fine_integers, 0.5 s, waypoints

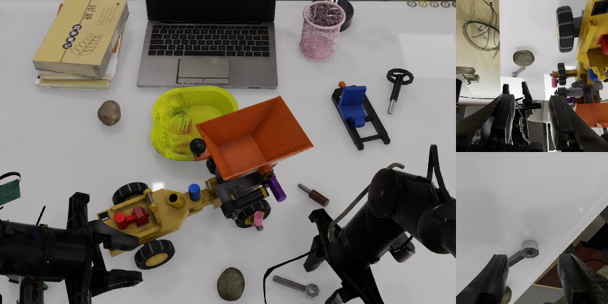R 234 -184 42, -15 30 -94, -92 -39 3, 46. L 230 89 147, 17 -71 -68, 98 18 5, 30. Camera 6 -37 726, 56 -1 -83, -1 -100 0
23414,-18411,4221,-24504,16335,4446,4636,22986,8873,14737,15609,18351,-6216,3033

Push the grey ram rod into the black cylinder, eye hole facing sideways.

23316,-17515,1832,-24450,16153,4228,4578,22960,8920,14757,15511,18340,-6191,3098
